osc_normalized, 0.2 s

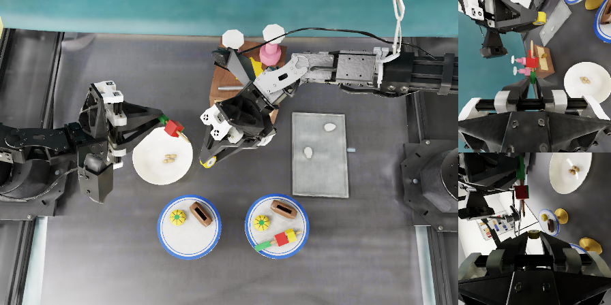R -9 39 220, -51 66 -56, 22 -53 -82, 24. L 64 139 210, 41 -80 -44, -51 20 -84, 10. Camera -173 1 787, 29 1 -96, 3 -100 -1

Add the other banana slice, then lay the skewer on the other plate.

[0.024, 0.020, -0.013, -0.008, -0.009, 0.006, 0.29, 0.000, 0.000, 0.000, 0.000, 0.000, 0.000, 1.00]
